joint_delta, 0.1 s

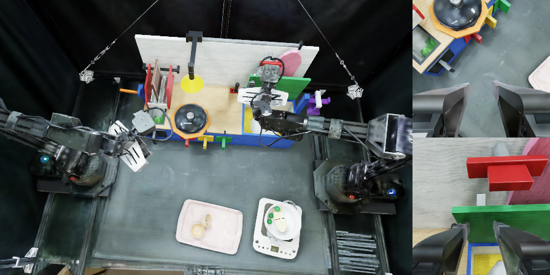R joints -16 2 17 -66 68 104, 281 -126 248, 88 -1 -47, -3 -100 -3, 29. L joints -11 -34 36 22 70 -55, 24 219 236, 29 -37 -88, -77 -64 2, 25. Camera -230 26 990, 38 1 -93, 6 -100 1

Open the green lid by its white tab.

R504496498488504489501 L494512506499500495501
